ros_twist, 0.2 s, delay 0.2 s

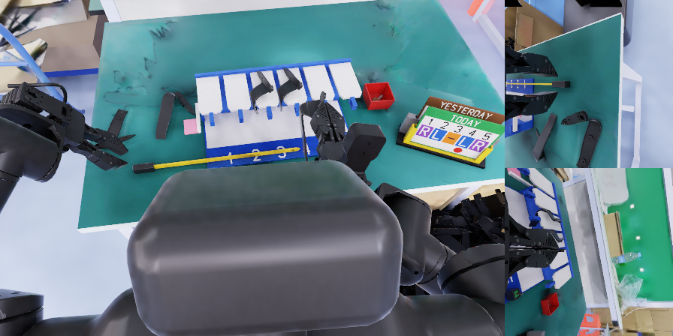R 442 -175 227, 98 -2 -20, -6 -98 -18, 3. L 458 291 75, 4 -49 -87, 100 7 0, 30. Camera 5 4 775, 50 -4 -87, -7 -100 0

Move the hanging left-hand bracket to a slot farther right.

right_twist: {linear: {x: 0.040, y: -0.046, z: -0.038}, angular: {x: 0.04, y: -0.01, z: -0.01}}
right_gripper: {position: 0.000}
left_twist: {linear: {x: 0.000, y: 0.000, z: 0.000}, angular: {x: 0.00, y: 0.00, z: 0.00}}
left_gripper: {position: 0.031}
